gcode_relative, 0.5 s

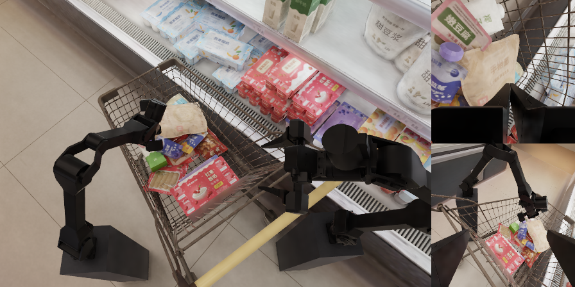R 88 -120 586, 25 82 -52, 97 -16 20, 86. L 449 198 186, 64 3 -77, 77 3 64, 0. Camera -151 3 1206, 44 -3 -90, -6 -100 0

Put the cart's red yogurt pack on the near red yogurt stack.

T1 G91 G1 X-2.8 Y0.0 Z0.8 A0.1 B-0.5 C0.7 S86.0
